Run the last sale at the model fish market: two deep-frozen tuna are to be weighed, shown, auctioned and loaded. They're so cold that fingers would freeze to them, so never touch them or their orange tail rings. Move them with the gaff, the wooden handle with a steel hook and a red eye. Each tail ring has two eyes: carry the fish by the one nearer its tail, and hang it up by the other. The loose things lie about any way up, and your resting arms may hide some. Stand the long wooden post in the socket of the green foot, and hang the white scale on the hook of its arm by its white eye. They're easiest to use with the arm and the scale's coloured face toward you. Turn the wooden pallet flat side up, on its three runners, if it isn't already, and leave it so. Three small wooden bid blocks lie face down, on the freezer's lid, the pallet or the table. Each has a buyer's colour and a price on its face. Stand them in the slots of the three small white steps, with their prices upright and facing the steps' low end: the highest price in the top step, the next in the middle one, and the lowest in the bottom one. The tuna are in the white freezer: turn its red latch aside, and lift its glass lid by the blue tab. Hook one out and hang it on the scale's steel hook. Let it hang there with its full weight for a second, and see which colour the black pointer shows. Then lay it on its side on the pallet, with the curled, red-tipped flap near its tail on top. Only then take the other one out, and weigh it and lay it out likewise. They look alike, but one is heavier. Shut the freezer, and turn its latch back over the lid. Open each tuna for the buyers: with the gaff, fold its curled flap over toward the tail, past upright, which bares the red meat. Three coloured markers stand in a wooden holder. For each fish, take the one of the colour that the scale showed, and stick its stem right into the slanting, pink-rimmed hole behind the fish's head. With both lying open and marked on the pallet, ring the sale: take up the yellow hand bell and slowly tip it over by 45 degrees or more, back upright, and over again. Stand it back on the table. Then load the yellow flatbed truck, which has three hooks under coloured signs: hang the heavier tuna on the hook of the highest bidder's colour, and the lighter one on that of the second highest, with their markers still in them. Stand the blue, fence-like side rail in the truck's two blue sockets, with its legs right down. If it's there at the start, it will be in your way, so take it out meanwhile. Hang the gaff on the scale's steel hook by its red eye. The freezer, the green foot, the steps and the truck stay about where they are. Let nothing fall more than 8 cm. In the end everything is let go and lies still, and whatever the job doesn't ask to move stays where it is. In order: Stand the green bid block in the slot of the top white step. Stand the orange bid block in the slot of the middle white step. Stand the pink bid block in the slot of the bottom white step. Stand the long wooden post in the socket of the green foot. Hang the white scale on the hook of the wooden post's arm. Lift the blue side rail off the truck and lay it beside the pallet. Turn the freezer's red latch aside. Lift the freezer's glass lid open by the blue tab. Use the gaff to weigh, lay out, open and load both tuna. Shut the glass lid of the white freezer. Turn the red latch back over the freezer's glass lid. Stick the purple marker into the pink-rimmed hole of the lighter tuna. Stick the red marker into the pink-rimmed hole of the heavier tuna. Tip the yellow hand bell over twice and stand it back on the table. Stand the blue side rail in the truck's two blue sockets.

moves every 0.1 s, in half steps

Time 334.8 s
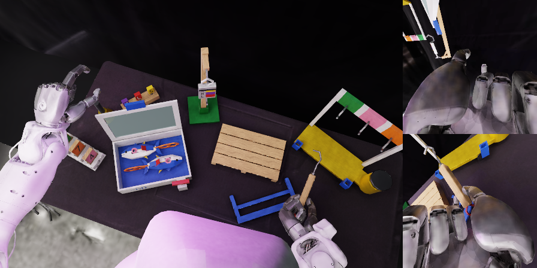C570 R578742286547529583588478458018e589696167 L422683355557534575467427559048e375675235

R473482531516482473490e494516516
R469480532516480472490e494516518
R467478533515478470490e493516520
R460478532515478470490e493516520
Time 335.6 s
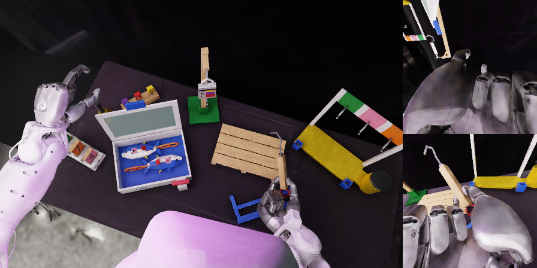C570 R560732299520489597580445477018e586702175 L422683355557534575467427559048e375675235

R440476525519474467490e494514526
R437476521518476465490e494514526
R435478520518476463490e492514527
R434478518518474463490e492512527
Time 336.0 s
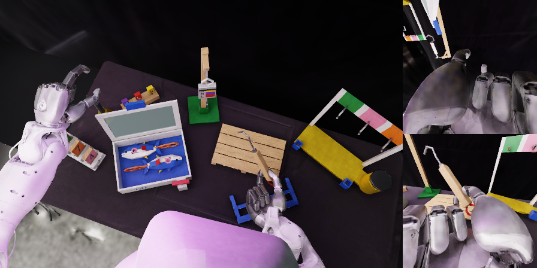C570 R547727304498474597568429482018e584705180 L422683355557534575467427559048e375675235

R433480514518474465490e494510528
R431482512520476464490e494510528
R432482510520478462490e492510529
R434484508518478463490e492508529
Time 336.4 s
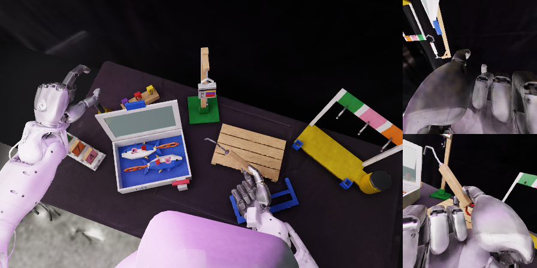C570 R532723306472465589549415482018e583707186 L422683355557534575467427559048e375675235

R433486506518478463490e495508530
R435488503520478462490e494506528
R439488502520480462490e494506528
R443490501520482464490e494504528
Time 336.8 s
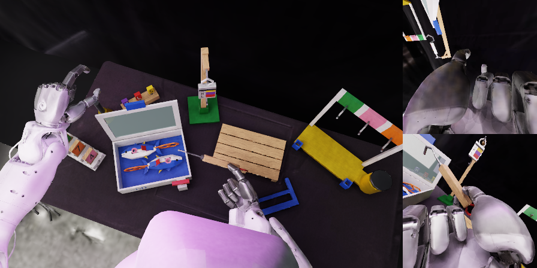C570 R516720307445465576523406474018e581709193 L422683355557534575467427559048e375675235

R444492499521482466490e494504528
R448492498521484466490e494502526
R452494499519486467490e494502526
R454494499519486467490e494502526
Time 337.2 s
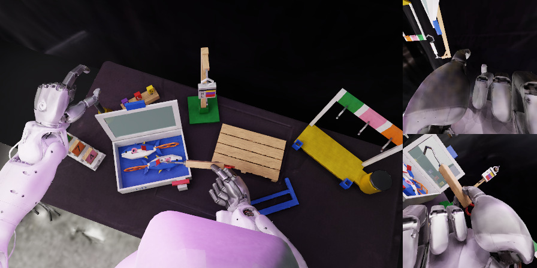C570 R506719306429471564505407463018e580709198 L422683355557534575467427559048e375675235

R458494498519488469490e496500526
R460494497518488471490e495500524
R465494498518490473490e495500522
R469496499519492475490e497500521
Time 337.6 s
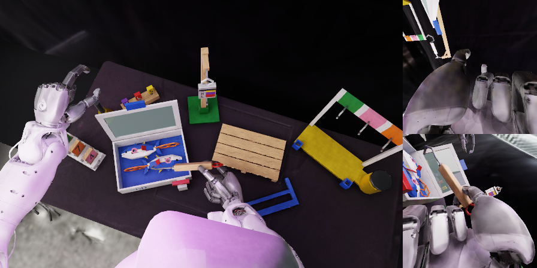C570 R496718305417481553486415449018e579709204 L422683355557534575467427559048e375675235

R471496499517492477490e496498519
R475494498516492480490e496498517
R477496497514494480490e497498515
R479496499512496483490e497498515
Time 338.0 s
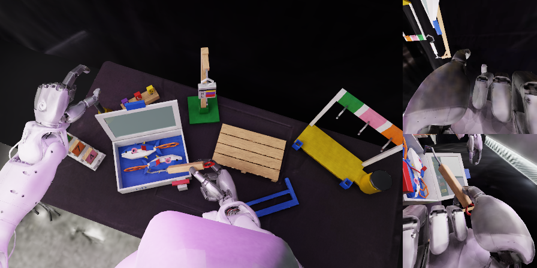C570 R490717305412489547477424439018e579709207 L422683355557534575467427559048e375675235

R484496500511496487490e497498513
R487496499510496489490e498498509
R489496498508496490490e498500507
R492498500506498492490e499500506
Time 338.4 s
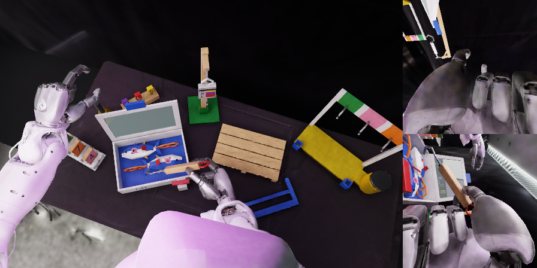C570 R488717304411493544473430434018e578709209 L422683355557534575467427559048e375675235

R494498499e499500504
Re500500502
hold
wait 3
R496496501503498497490e501498504
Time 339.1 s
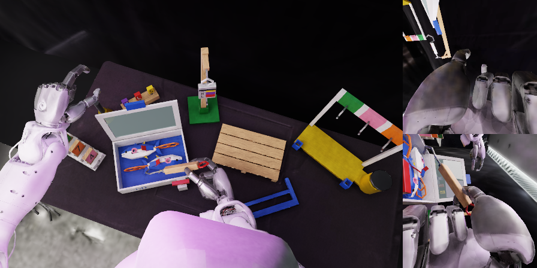C570 R487716304410494544472432432018e578709210 L422683355557534575467427559048e375675235

R485488499511492493490e500498510
R472478494518486489490e498496517
R458470489527482483490e495494524
R447466486534476477490e495492532
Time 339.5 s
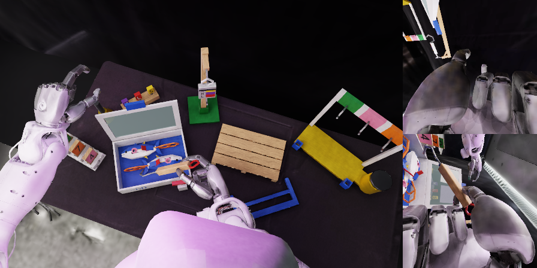C570 R480711302405497532474447419018e578708214 L422683355557534575467427559048e375675235

R440464480539472472490e495490538
R436468474542470467490e493488541
R435476470545470464490e492484545
R438486466548470462490e493482547
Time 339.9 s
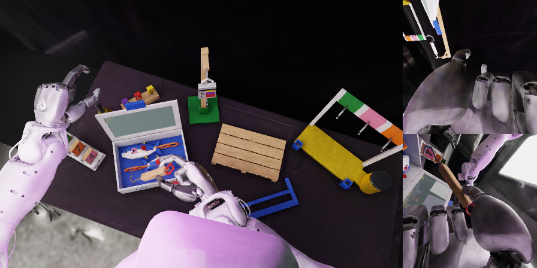C570 R466706296402516512486484402018e576704224 L422683355557534575467427559048e375675235

R443496467547470458490e492480545
R449504469547472456490e492478545
R459510473545474458490e492476543
R469516481544476459490e493476539
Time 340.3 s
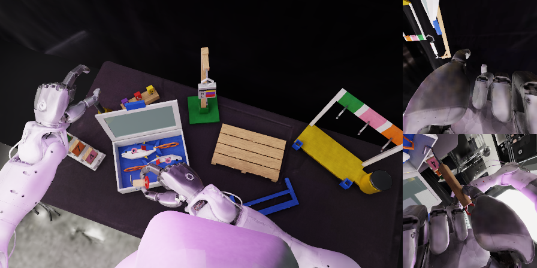C570 R456708289411545503508521402018e575700233 L422683355557534575467427559048e375675235

R476520487540480462490e492476535
R484520492533484467490e493478530
R488516495528488473490e493482524
R493512498522492480490e496488517
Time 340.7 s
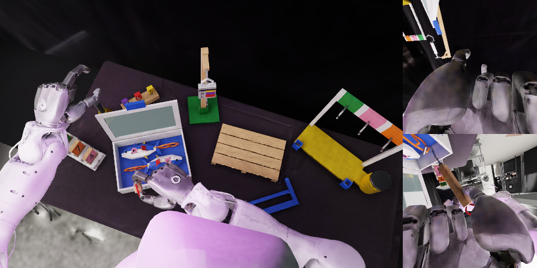C570 R453712287423563507525540412018e573695239 L422683355557534575467427559048e375675235

R496508501512496489490e498492509
Re499498504
hold
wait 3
R500510500
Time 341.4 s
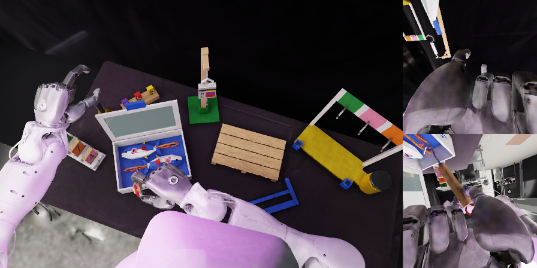C570 R452713288425566508528542414018e573695240 L422683355557534575467427559048e375675235

R498520500
R496522501
R496522501
R497522503
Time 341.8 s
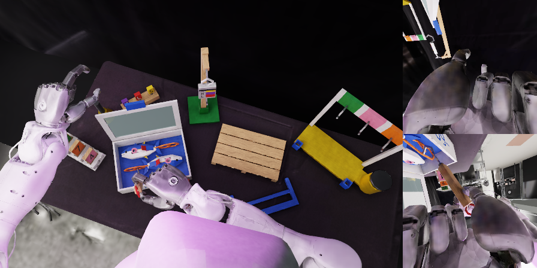C570 R452718288425566508528542414018e572696239 L422683355557534575467427559048e375675235

R497522503
R498512500
R498508500
R497512505500500498490
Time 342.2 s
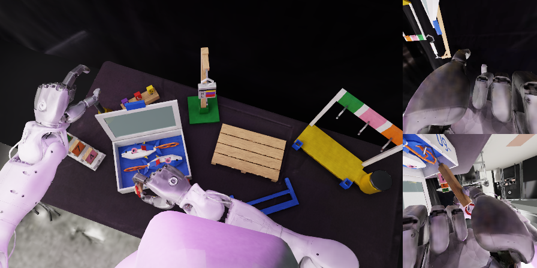C570 R452721288425566508528542414018e571697239 L422683355557534575467427559048e375675235

R496510507
R496504507
R494498510
R495496512
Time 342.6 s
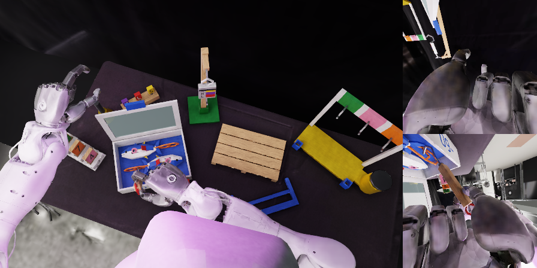C570 R450722291426567508528542413018e569697240 L422683355557534575467427559048e375675235

R495496512
R496496507
R498496507
R498496509
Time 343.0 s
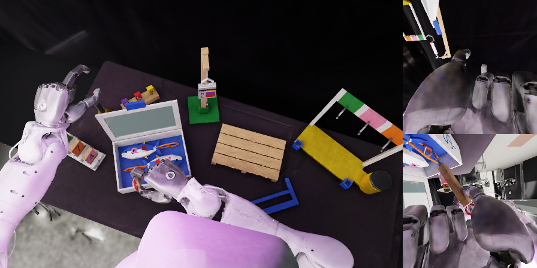C570 R450722293426567508528542413018e568696241 L422683355557534575467427559048e375675235

R496494507
R495494505
R499496504
R499496504
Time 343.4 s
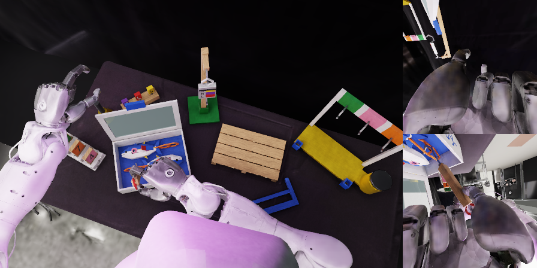C570 R449721294426567508528542414018e567696242 L422683355557534575467427559048e375675235

R499494504
R499486502
R498482500
R500486500
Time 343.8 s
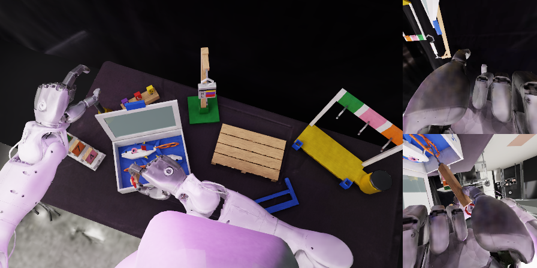C570 R449718294426567508528542414018e567695243 L422683355557534575467427559048e375675235

R500490500
R500494500
hold
hold
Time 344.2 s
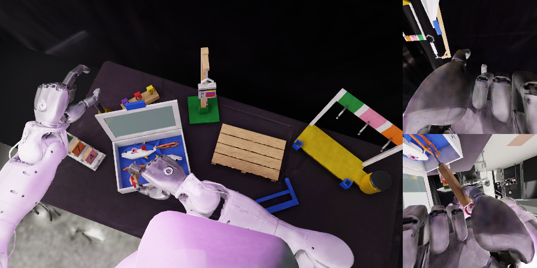C570 R449717294426567508528542414018e568695243 L422683355557534575467427559048e375675235

hold
R502488500
R504476499502500501490
R504476499
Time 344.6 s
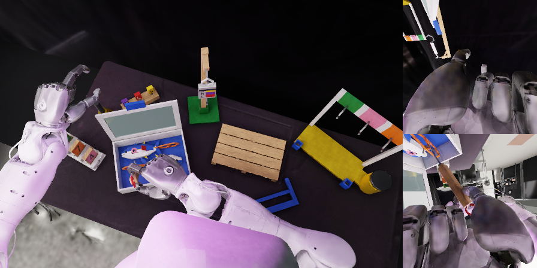C570 R449715294426566508528542414018e568694243 L422683355557534575467427559048e375675235

R504478499
R506476499502500500490
R506478499
R508478500502500501490
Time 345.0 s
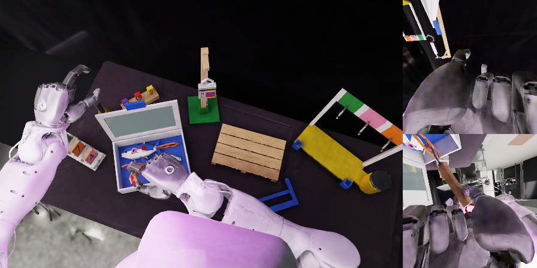C570 R451709294425566509528544414018e570693244 L422683355557534575467427559048e375675235

R510474500
R508478500
R509480502
R513476501502500501490
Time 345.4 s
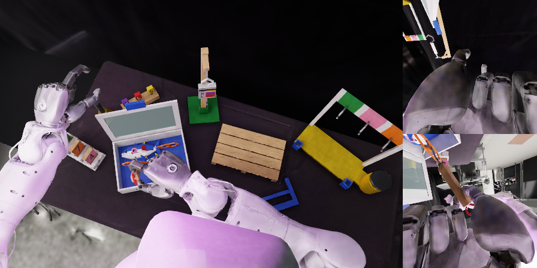C570 R453704294425565510528545415018e572691244 L422683355557534575467427559048e375675235

R512480499
R513480501
R515478503502500500490
R515482501
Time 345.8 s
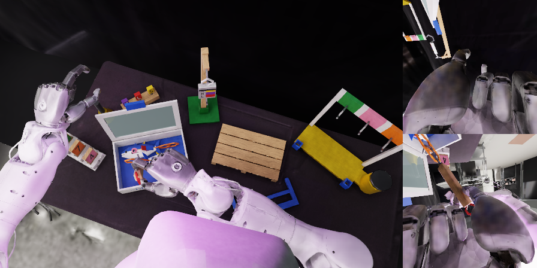C570 R456699294425565511528546416018e575689243 L422683355557534575467427559048e375675235

R515482501502500501490
R517480502
R517482502
R517484502502500501490
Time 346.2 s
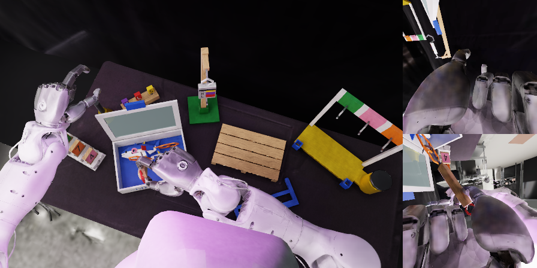C570 R459696294424564512527547416018e578688242 L422683355557534575467427559048e375675235

R519484502
R519484502
R521486501
R521486503502500501490
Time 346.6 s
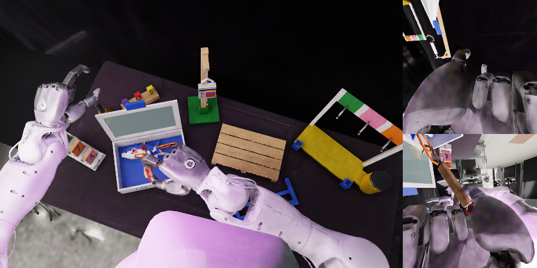C570 R463693295424564512527548416018e581686241 L422683355557534575467427559048e375675235

R519488504
R521488503
R525488502502500500490
R523490503
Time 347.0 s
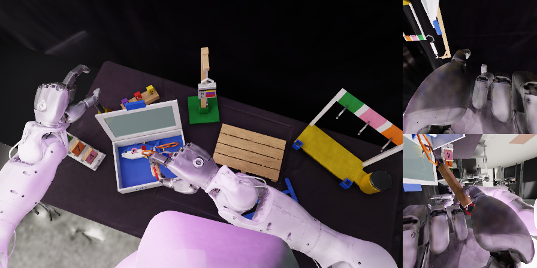C570 R468690295424563513527549417018e585685239 L422683355557534575467427559048e375675235

R523492503502500501490
R525492502
R523494503
R524494505502500500490
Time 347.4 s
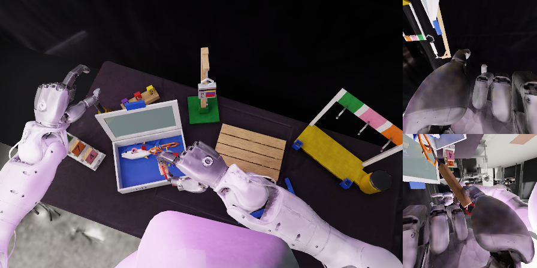C570 R474688296424563514526551418018e589683236 L422683355557534575467427559048e375675235

R526494504
R526496504502500501490
R521496503
R519496502
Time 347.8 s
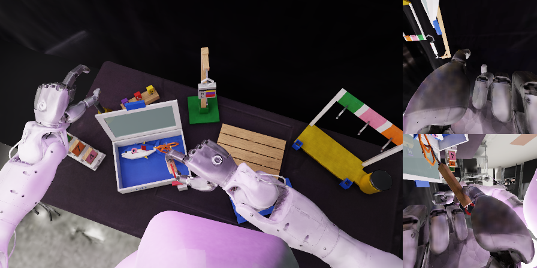C570 R479687297423562515526552418018e592682234 L422683355557534575467427559048e375675235

R515492503
R513488503
R508480500502500501490
R506474501
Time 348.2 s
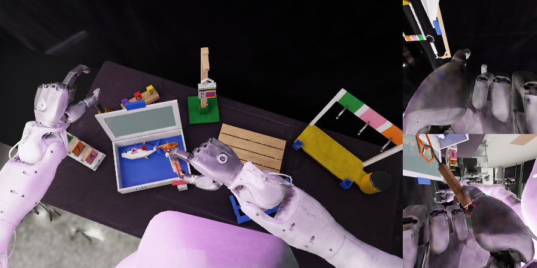C570 R481685297423562515526552419018e593681233 L422683355557534575467427559048e375675235

R504478501
R502478500
R502474500
R502472501
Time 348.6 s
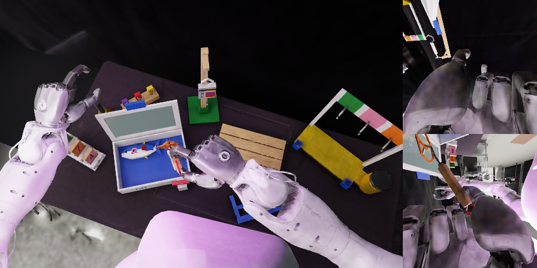C570 R482679297423562516526553419018e594679234 L422683355557534575467427559048e375675235

R500484500
R500484500
R500476500
R500472500
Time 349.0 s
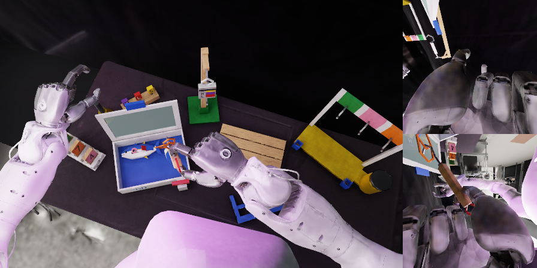C570 R482674297423562516526553419018e594677235 L422683355557534575467427559048e375675235

R500484500
R498488500
R498486500
R500490498
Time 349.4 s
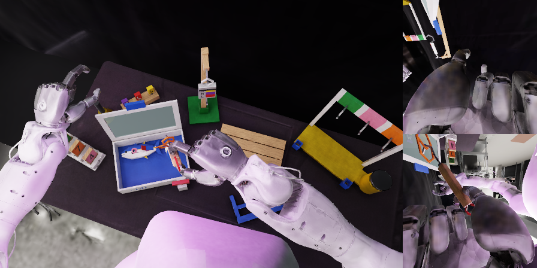C570 R482672297423562516526553419018e594676235 L422683355557534575467427559048e375675235

hold
hold
hold
hold
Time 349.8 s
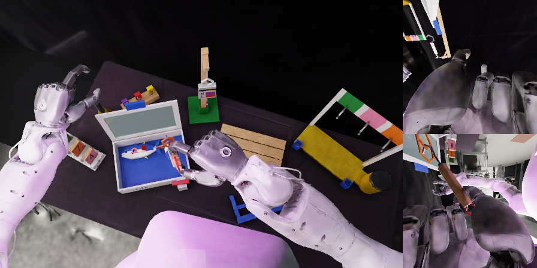C570 R482671297423562516526553419018e594676235 L422683355557534575467427559048e375675235

hold
hold
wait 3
R508500508500504500490
R518500516498506499490
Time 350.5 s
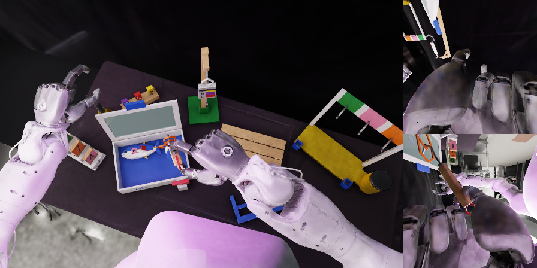C570 R483671298423562517524552418018e595676235 L422683355557534575467427559048e375675235

R521498520498506499490
R521498520500506500490
R521500518498508500490
R519498518498508500490
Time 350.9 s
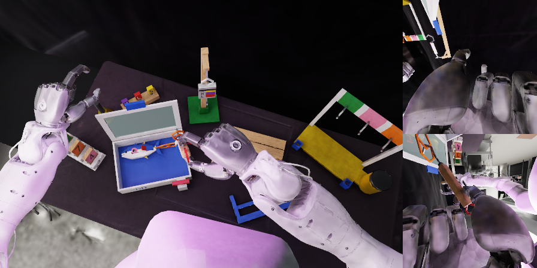C570 R487671302424562520520551416018e596675234 L422683355557534575467427559049e375675235

R519498518498506500490
R521500518498506500490
R521500518500506498490
R519500518500506498490
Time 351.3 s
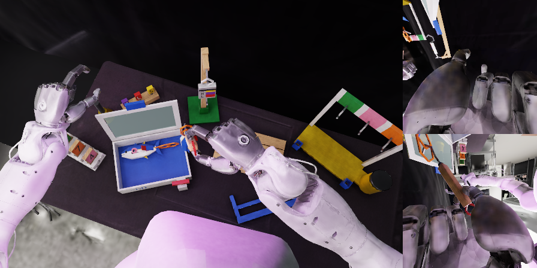C570 R492671306426563523516550415018e597674233 L422683355557534575467427559049e375675235

R519498518498506500490
R518498516498506500490
R513500511
R511500510500504500490
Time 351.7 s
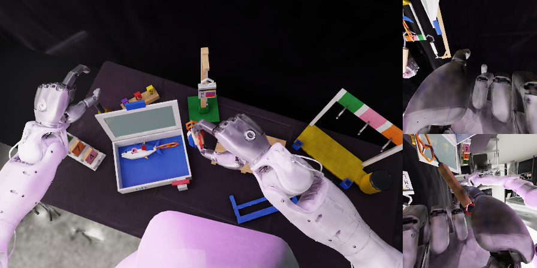C570 R495670309426563525513550414018e597674233 L422683355557534575467427559049e375675235

R513500511498504500490
R513500511498504500490
R511500510
R509500510500504500490
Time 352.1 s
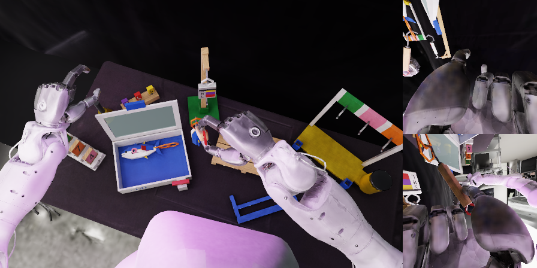C570 R497670312427563527510549413018e598674232 L422683355557534575467427559049e375675235

R506500507
R505498505
R508498506500502500490
R508500506
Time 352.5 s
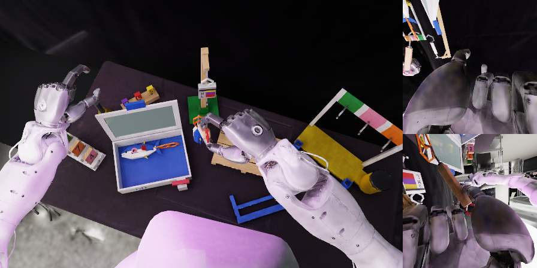C570 R499670313427563528509549413018e598673232 L422683355557534575467427559049e375675235

R508500506500502498490
R505500505500502498490
R505500505498502500490
R505500505
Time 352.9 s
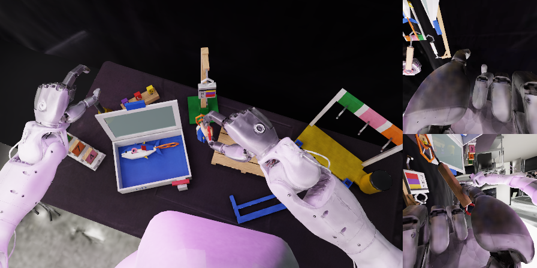C570 R500670314428563528508548413018e598673232 L422683355557534575467427559049e375675235

R505500505500502500490
R505500503
R505500505
R503500505500502500490
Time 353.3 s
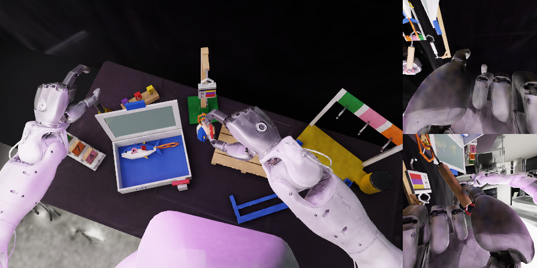C570 R501670315428564529507548412018e598673232 L422683355557534575467427559049e375675235

R503500503
R505500503
R505500505500502500490
R505498505
